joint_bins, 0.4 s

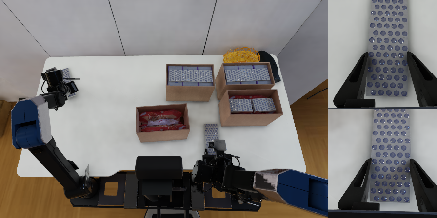R joints 75 84 -23 16 -41 69, 147 -202 28, 69 -3 -72, 0 -100 4, 55. L joints 14 116 -61 -7 10 -10, 435 465 25, 59 31 -75, 46 -89 0, 56. Camera -12 -16 861, 38 2 -92, 2 -100 -2

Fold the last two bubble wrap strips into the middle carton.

96 91 109 136 159 46 116 135 110 126 147 87 169 117
